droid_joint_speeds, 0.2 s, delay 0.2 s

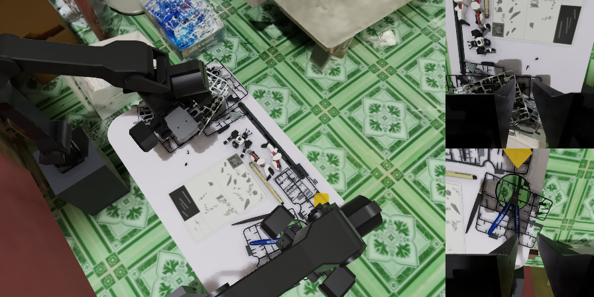R joints -5 98 78 -71 2 -12, 302 -282 109, -1 -3 -100, 12 -99 2, 25. L joints -30 87 70 -61 3 57, 264 89 125, 15 -15 -98, -99 -7 -14, 22. Camera 141 -242 832, 22 31 -92, 81 -59 0

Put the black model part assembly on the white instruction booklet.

[0.00, 0.00, 0.00, 0.00, 0.00, 0.00, 0.70, -0.05, 0.39, 0.08, -0.05, -0.09, 0.60, 0.74]
